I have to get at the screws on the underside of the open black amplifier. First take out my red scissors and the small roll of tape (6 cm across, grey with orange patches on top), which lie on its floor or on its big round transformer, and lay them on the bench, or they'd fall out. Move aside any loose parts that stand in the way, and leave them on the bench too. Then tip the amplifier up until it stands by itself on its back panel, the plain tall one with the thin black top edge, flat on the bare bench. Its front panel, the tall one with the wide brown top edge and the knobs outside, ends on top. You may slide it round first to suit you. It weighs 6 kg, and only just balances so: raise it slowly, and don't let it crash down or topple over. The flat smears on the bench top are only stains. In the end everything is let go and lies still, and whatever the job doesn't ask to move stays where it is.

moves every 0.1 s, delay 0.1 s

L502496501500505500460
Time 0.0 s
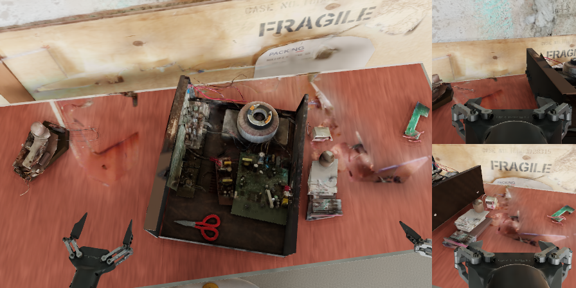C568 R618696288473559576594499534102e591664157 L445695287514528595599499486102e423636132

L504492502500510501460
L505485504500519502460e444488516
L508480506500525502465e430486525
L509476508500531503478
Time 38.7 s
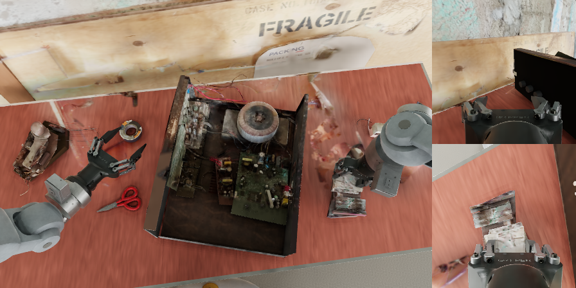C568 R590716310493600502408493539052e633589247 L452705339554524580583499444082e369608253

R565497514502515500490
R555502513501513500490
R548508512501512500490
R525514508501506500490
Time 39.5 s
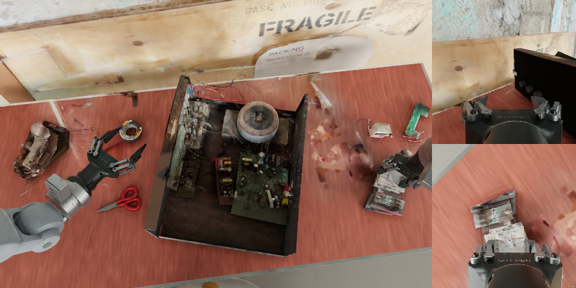C568 R619723314494600504419493558052e637594241 L452705339554524580583499444082e369608253

R499499504
R499499504
R499499504
R498499503
R498499502
R499499501
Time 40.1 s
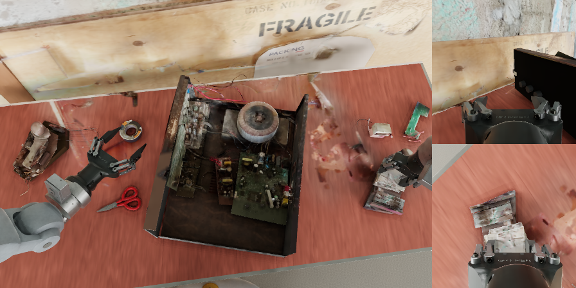C568 R619723314494600505419493558052e637594241 L452705339554524580583499444082e369608253

hold
hold
R499499501500500501540 L500500500502501504460
R499499500500500500540 L500500500504502507460
R501489500500500500540 L500499501506503510460
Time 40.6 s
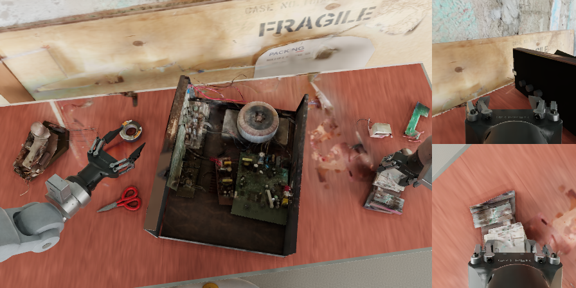C568 R619723315494600505419492558064e637594240 L451705339554524580582503443063e369608253

R501479498500500500527 L500500500508504512460
R501465499500500500513 L501499500508504512460
R499456498500500501506 L500501500507504512470
R484452505503499504500 L500499501508504512487
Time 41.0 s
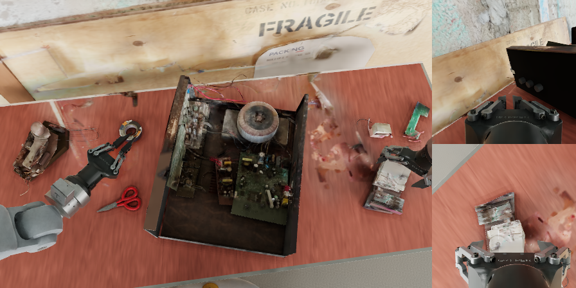C568 R619712314494600504419493558100e638592236 L451705339555524580577523440006e370607253

R470452509506499507500 L500500501508504512500
R452457512508498511500 L499500501508503511500
R441463514510497514500 L499500501508503512500
R436466515510497515500 L499501500507504512500
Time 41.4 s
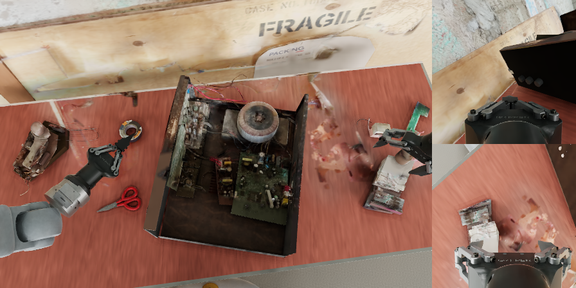C568 R605694319483598513420478556101e640592228 L451705339555523580568543441000e370607254

R435467514510497515500 L500500500507504512500
R435470514511497514500 L500499501507503510500e506493511
R434472512510497515500 L500500500506503509500e508493514
R432476511510496515500 L501501500503502505500
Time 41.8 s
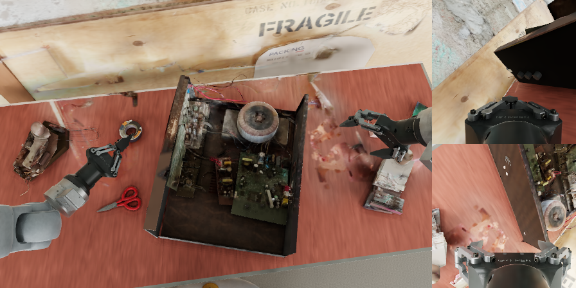C568 R575679327459587529427450546101e640592227 L451705339556524580555561443000e371606256

R432480511510496515500
R430485508510496515500
R430488507510497515500
R428493504510496515500 Le505495508
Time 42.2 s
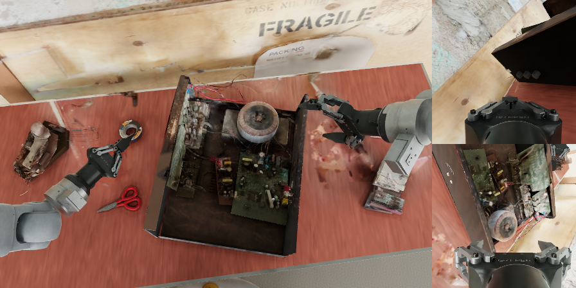C568 R551671334443572540437430534101e639591231 L451705339556524580555562443000e372605258

R428496504510496516500 Le505495509
R428502502509496516500
R428505502510496515500
R429510502509496514500
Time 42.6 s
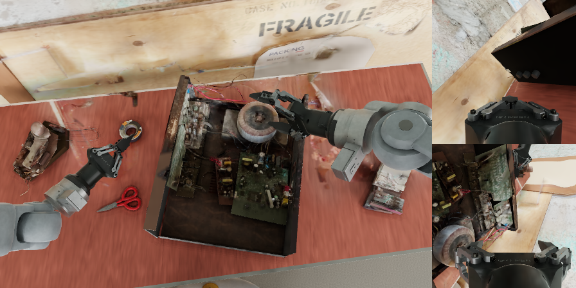C568 R522668339427548548454413518101e634592245 L451705339556524580555562443000e373604260

R431514503508496513500
R441520509505497509500
R448524512503498506500 Le504496506
R464521514501500503500 Le504496506
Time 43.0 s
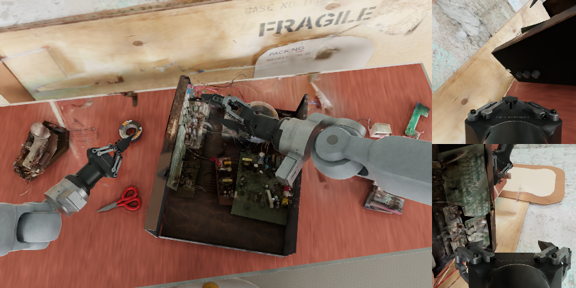C568 R493673343418528549470405504101e622599267 L451705339556524580555561443000e374604260

R475519511
R489510508
R497504502
R502502501
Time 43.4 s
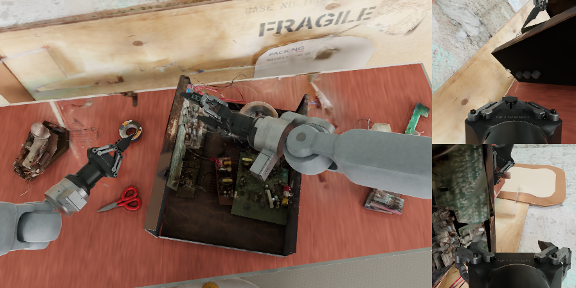C568 R486677346417528549470405505101e615603275 L451705339556524580555562443000e374603261

R502502501
R502502501
R502502501
R501502500
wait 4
R495503503
R489505505
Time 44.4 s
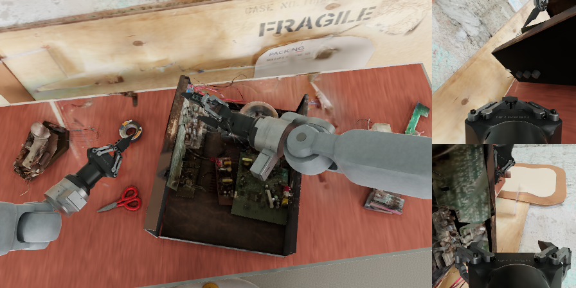C568 R486678346418528549470405505101e614603276 L451705339556524580555562443000e375603261

R479506504
R475506503e476499519
R475505502e475496518
R479504502
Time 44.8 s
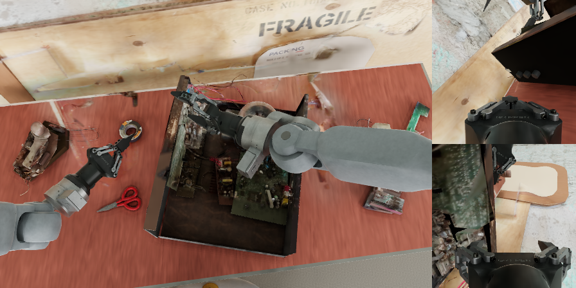C568 R479680348418528550471405506101e608605280 L451705339556524580555562443000e375603261

R485499503
R488497501
R491492501e490489506
R491488500e491485505
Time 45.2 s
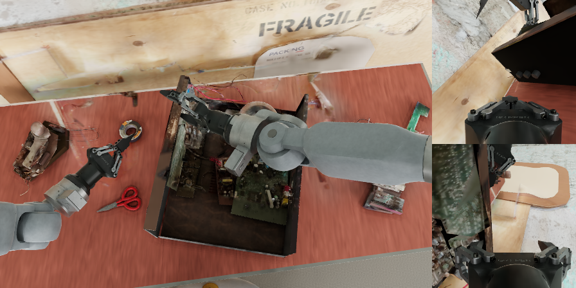C568 R474680350418528549470405506101e603604284 L451705339556524580555562443000e375603261

R494490500
R495491499 Le502497503
R496491499 Le502497503
R496492499
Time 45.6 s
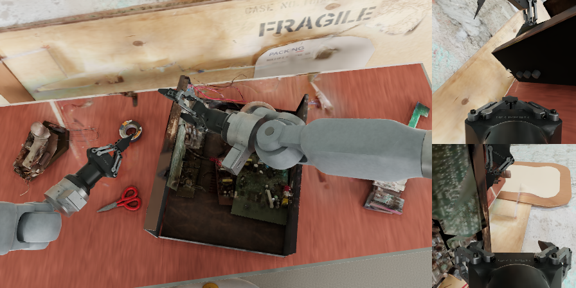C568 R473680350418530550469405506101e601601285 L451705340556524580555562443000e375603262

R495492499
R495491499
R496492499
R496492499
R496493500
R496493500
R497494500
R497494500
R497494500
R497495500
R498495500
R498495501
R498495501
R498495501
R498495501
R498495501
R498495501
R500492501501500502500
R501490501 L501500500
R503487501502500503500
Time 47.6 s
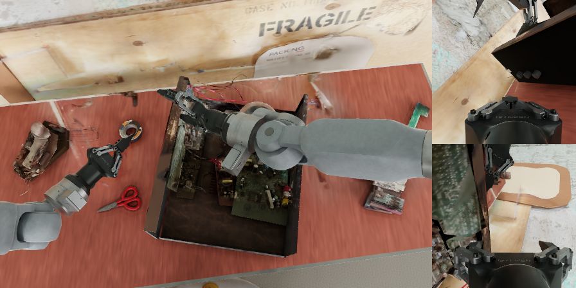C568 R473679349418530549469405506103e602601285 L451705339556524580555562443000e375603262

R505485502502500504500
R507482503502500505500
R508481503502500505500e507491495
R510479502502501505500e509490493
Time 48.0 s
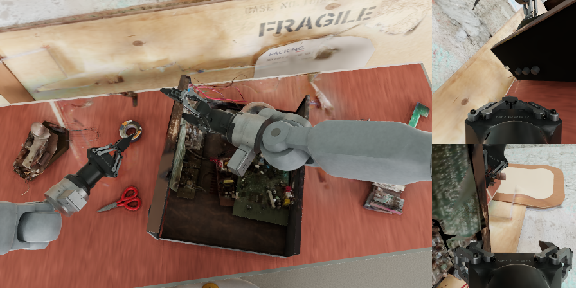C568 R475676348417526549473404505103e605600283 L451705340556524580555562443000e375603262

R512478502502501505500 L502500500
R514476502502501506500 L507501499501502500500
R515476502502500507500 L512501498501504499500
R516476502502500507500 L517502497501505498500
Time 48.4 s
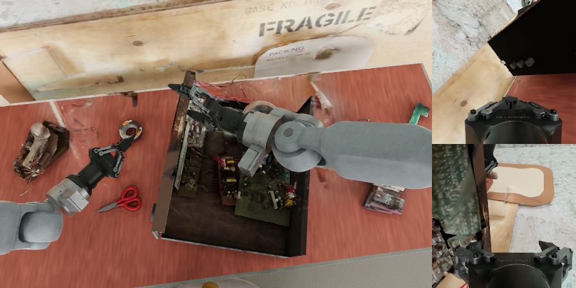C568 R480670347415521549479402504103e609598280 L453705339557523579554562443000e376603263

R517476502502501507500 L520502498502505498500
R518477502502501507500 L525502497503506498500
R519477501502501507500 L527502496503507498500
R519478501502501507500 L529503496503508497500
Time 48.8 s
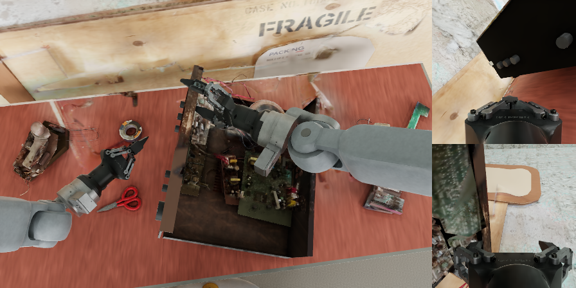C568 R486663346414513549487401503103e615598274 L462706338564519575551562440000e380607267

R520478501502501507500 L530503496503508497500
R520479501501501507500 L531500496503508497500e518510519
R521480501501501507500 L533496496504508496500e519509519
R521481501502501506500 L535492494505508496500
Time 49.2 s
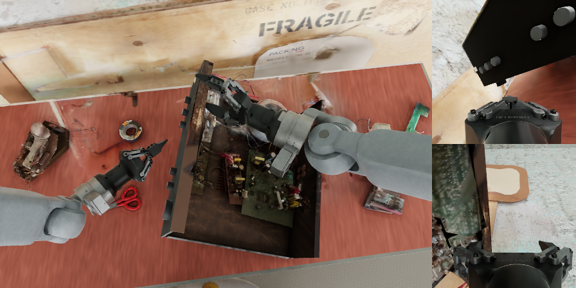C568 R494656345413505549496400501103e621598268 L477705335574511566547562437000e386611274

R521481501502501506500 L535488493505507495500
R522482501501501507500 L535482495504506495500
R524482500501501507500 L534482495504506495500e516500514
R524483500501502507500 L530481494504505496500e517498514
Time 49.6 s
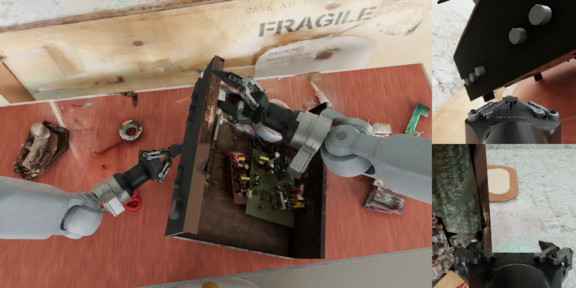C568 R501650344413498549503400500103e626598262 L491699333580502560546563437000e392613279

R524484500501502507500 L526482494503504496500
R524485500501501507500 L518482495503502497500
R525486500501501507500 L517481496503501497500
R525488500501501507500 L516479496502501497500e508492507
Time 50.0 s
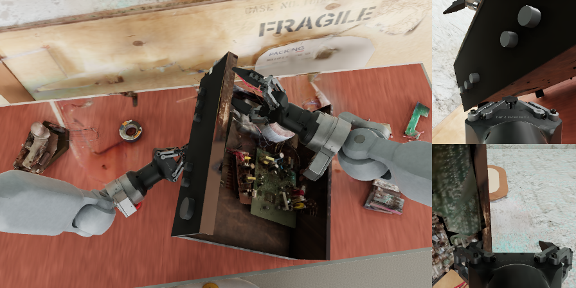C568 R509645343413490549511401498103e630599256 L498693331581496558547564439000e396613282

R525488500501501507500 L516478496502501496500e509491508
R525489500501501507500 L517477496503501496500
R525489500501501507500 L518476495503501496500
R526489500500502507500 L519475495503502496500
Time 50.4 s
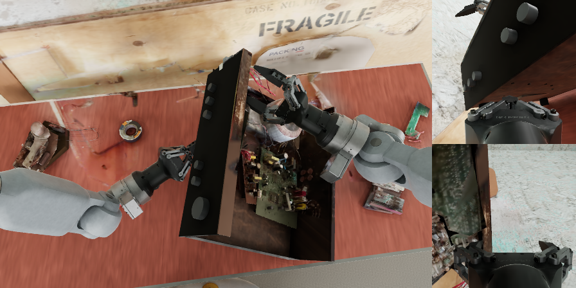C568 R517642341414483548518402497103e633600251 L502688330581493559549564440000e398611283

R527490500500502507500 L519475496503502495500
R527492500500501507500 L520475496503502495500
R527493500500501506500 L521476496503502496500
R527495500500502507500 L521476496502502497500
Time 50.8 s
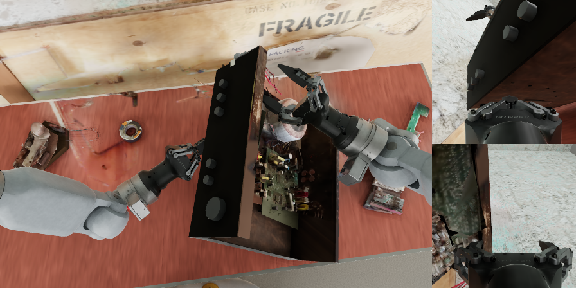C568 R525638340416475548526403496103e635601246 L506682329581489558551563442000e399610284

R527497500501502508500 L522476495501502497500
R524499500500501507500 L520477495501502497500
R522500501499501506500 L520478495502502498500
R519501501499502504500 L518480495502502498500
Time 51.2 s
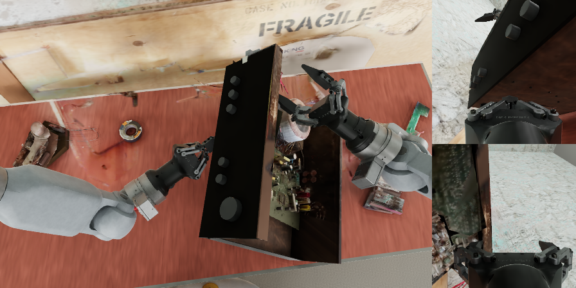C568 R534635338419467548535406494103e636603244 L511678329580488559552563442000e401609285

R516502501499502503500 L516482495501503497500
R510504502e499498502 L513484496501503497500
R506505502e498498503 L511486496501502498500
R503505503 L509488496501502498500
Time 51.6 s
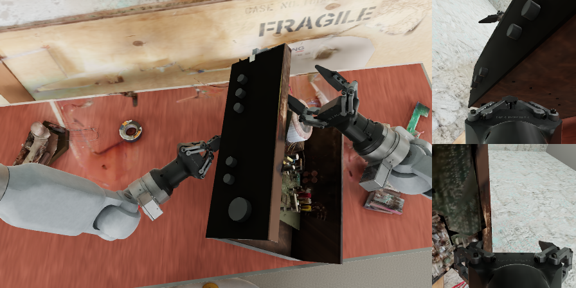C568 R538634338420463548538408493103e637603243 L513676328580488559552563442000e401607286

R503505503 L509488496502503498500
R503505503 L509488496502503497500
R503505503 L509488496502503497500
R503505502 L509488496501502498500
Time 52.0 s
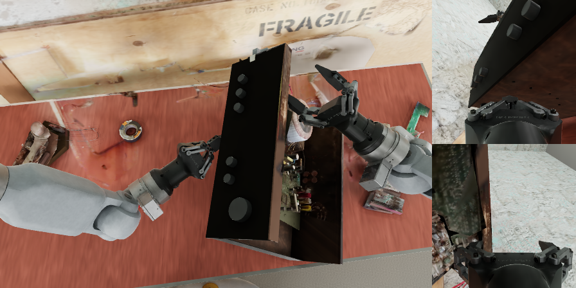C568 R538634338420463548539408493103e637602243 L513676328580488558551563442000e401607286

R503505502 L509488496501502498500
R502505502 L509488496501502498500
R502505501 L509488496502503497500
R502505501 L509488496502503497500
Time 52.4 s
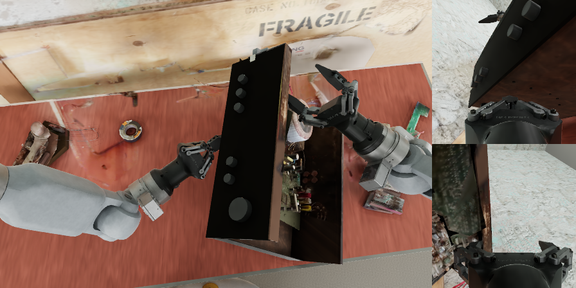C568 R538634338421463548539408493103e637602243 L513675328580489559552563442000e401607286

R502504501 L509488496502502498500
R501504500 L509489496501502498500
R500504500 L509489496501502498500
R500504500 L509489497501503497500
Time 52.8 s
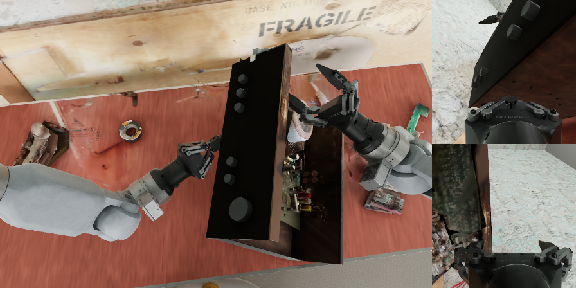C568 R538634338421463549539408493102e637602243 L513675328580488559552563442000e401607286

R500503499 L509489497501503497500
R499503498 L508489496501502498500
R499502498 L508489496502502498500
R498501498 L509489496502502498500
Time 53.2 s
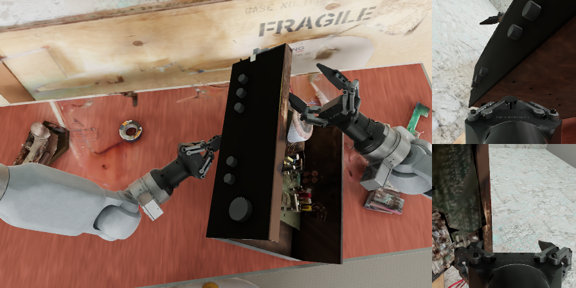C568 R539634339421463549539408493102e637602243 L513675328580488559552563442000e401607286

R499501499 L509489496502503498500
R499501499 L509488496501503498500
L509488496501503498500
L509488496501502497500
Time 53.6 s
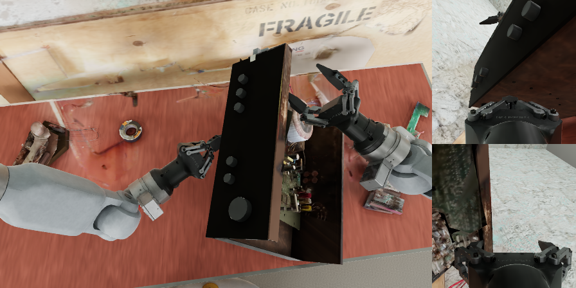C568 R539634339421463549538408493102e637602243 L513675328580489558551563442000e401607286

L508488496501502497500
L509488496502502497500
L509488496502503498500
L509488496502503498500
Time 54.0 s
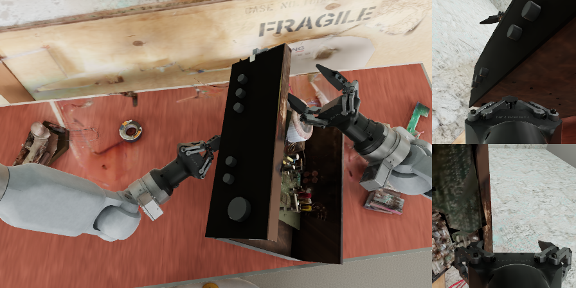C568 R539635339421463549538408493102e637602243 L513676328580488559552563442000e401607286

L510487496502503498500
L509488496502503497500
L509488496502503497500
L509488496501503498500
